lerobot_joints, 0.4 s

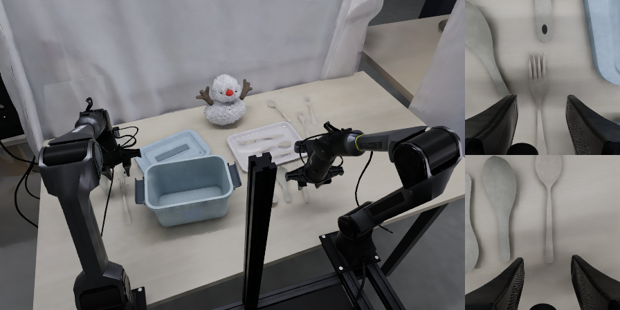R joints 13 72 -25 -8 35 29, 197 -273 70, 22 -3 -97, -16 -99 0, 44. L joints -5 117 -85 -1 60 -2, 403 268 75, 4 -2 -100, -2 -100 2, 46. Camera -323 118 838, 66 -20 -72, -29 -96 0
{"right_j1.pos": 12.9, "right_j2.pos": 72.2, "right_j3.pos": -24.6, "right_j4.pos": -7.8, "right_j5.pos": 34.8, "right_j6.pos": 28.6, "right_grip.pos": 44, "left_j1.pos": -4.6, "left_j2.pos": 117.2, "left_j3.pos": -84.5, "left_j4.pos": -1.2, "left_j5.pos": 59.8, "left_j6.pos": -1.6, "left_grip.pos": 46}

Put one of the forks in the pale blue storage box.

{"right_j1.pos": 12.5, "right_j2.pos": 74.6, "right_j3.pos": -23.1, "right_j4.pos": -8.6, "right_j5.pos": 30.9, "right_j6.pos": 29.5, "right_grip.pos": 45, "left_j1.pos": -4.4, "left_j2.pos": 118.2, "left_j3.pos": -83.3, "left_j4.pos": -1.5, "left_j5.pos": 57.7, "left_j6.pos": -2.3, "left_grip.pos": 47}
